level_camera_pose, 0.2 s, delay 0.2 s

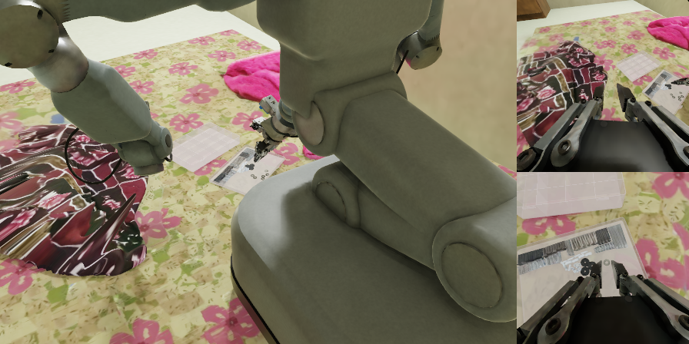R -3 868 1230, -35 87 35, 70 0 71, 19. L -293 646 969, -25 56 79, 96 2 29, 24. Camera 883, 0 60 80, 100 0 0
R499717557465587535570500571019 L427661492475556579596502529024

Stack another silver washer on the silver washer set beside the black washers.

R499715557465587535570500571021
